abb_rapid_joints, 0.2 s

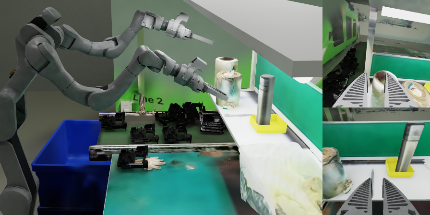R joints -11 3 -3 -102 14 -79 -17, 795 -182 483, 87 0 -49, -1 -100 -1, 30. L joints -5 38 21 -101 -92 56 54, 791 216 655, 94 -8 -34, -4 -99 13, 49. Camera 440 -1764 1007, 5 94 -34, 100 -5 0
T_ROB_R: MoveAbsJ [-11.3,2.5,-3.2,-101.9,13.8,-79.3,-17.1], vmax, fine, tool0;
T_ROB_R: g_MoveTo 29.7;
T_ROB_L: MoveAbsJ [-5.1,37.8,20.9,-101.0,-92.3,55.6,54.0], vmax, fine, tool0;
T_ROB_L: g_MoveTo 48.9;

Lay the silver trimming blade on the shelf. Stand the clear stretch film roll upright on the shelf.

T_ROB_R: MoveAbsJ [-11.4,2.4,-3.5,-101.9,14.4,-79.4,-17.5], vmax, fine, tool0;
T_ROB_R: g_MoveTo 29.8;
T_ROB_L: MoveAbsJ [-5.0,37.9,20.8,-101.0,-92.3,55.5,54.0], vmax, fine, tool0;
T_ROB_L: g_MoveTo 50.1;
